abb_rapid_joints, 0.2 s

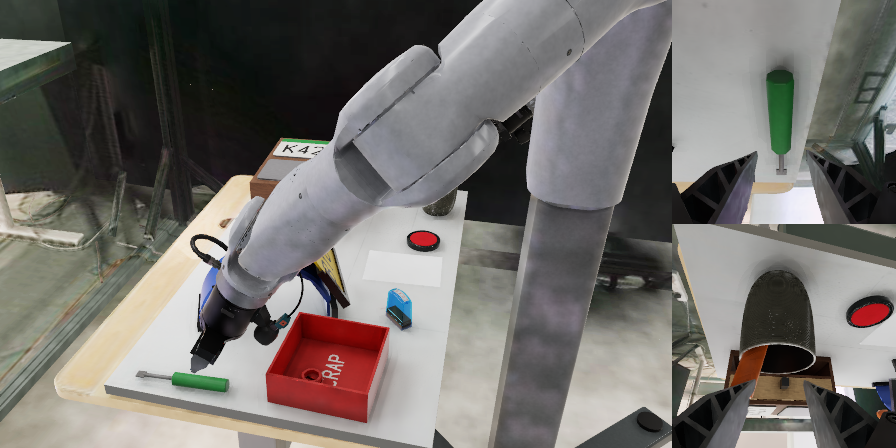R joints -130 3 35 -98 -107 50 8, 153 -423 152, 70 18 -69, -22 97 3, 34. L joints 40 -54 9 -65 74 -9 -30, 494 232 59, 50 3 -87, -5 100 0, 35. Camera 131 865 680, 20 -85 -49, -97 -23 0
T_ROB_R: MoveAbsJ [-130.5,2.7,35.2,-98.2,-107.2,50.3,8.1], vmax, fine, tool0;
T_ROB_R: g_MoveTo 33.7;
T_ROB_L: MoveAbsJ [40.0,-53.8,9.1,-64.6,74.4,-8.7,-29.8], vmax, fine, tool0;
T_ROB_L: g_MoveTo 34.9;

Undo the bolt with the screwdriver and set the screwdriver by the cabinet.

T_ROB_R: MoveAbsJ [-130.2,7.9,35.1,-107.1,-97.0,47.8,5.6], vmax, fine, tool0;
T_ROB_R: g_MoveTo 37.0;
T_ROB_L: MoveAbsJ [40.0,-59.0,9.1,-54.7,73.7,-12.2,-25.6], vmax, fine, tool0;
T_ROB_L: g_MoveTo 34.4;
